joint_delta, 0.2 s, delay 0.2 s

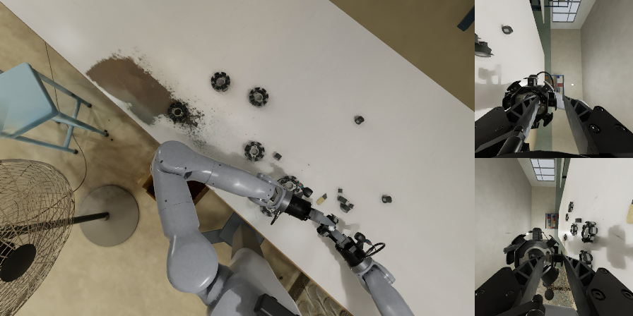R joints 3 -16 -60 -105 129 19 60, 289 -123 140, 23 97 0, 2 -1 -100, 27. L joints 26 -38 14 -117 -144 8 -23, 290 -108 202, 13 -99 2, -1 1 100, 38. Camera 220 214 1015, 10 7 -99, 57 -82 0

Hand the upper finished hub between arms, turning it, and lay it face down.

R520519501491485515471473 L469612511477515575515501
